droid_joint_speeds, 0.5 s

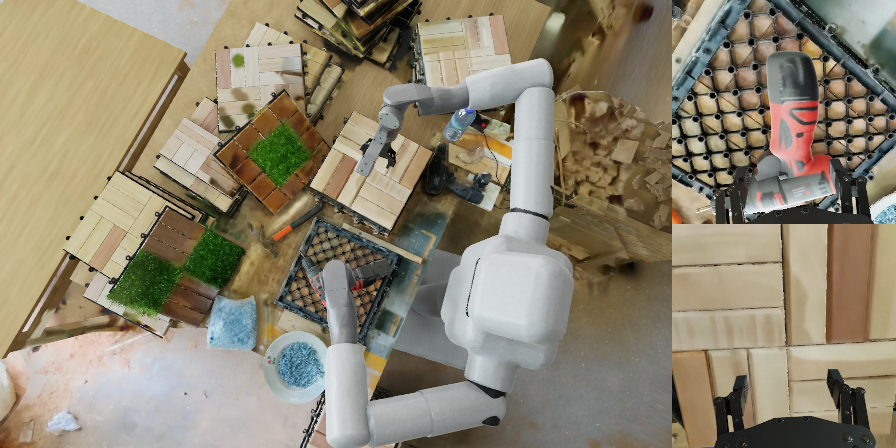R joints 99 78 -106 -105 19 35 72, 368 -320 197, 4 20 -98, 98 -20 0, 72. L joints -106 23 121 -100 -24 11 -63, 353 48 144, -9 -6 -99, -58 82 0, 72. Camera 364 106 1470, 5 -16 -99, -96 -29 0

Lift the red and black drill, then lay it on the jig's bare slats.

[0.00, -0.04, 0.01, 0.00, 0.02, 0.04, -0.01, 0.00, -0.09, -0.02, 0.11, -0.04, -0.04, -0.06, 0.07, 0.00]
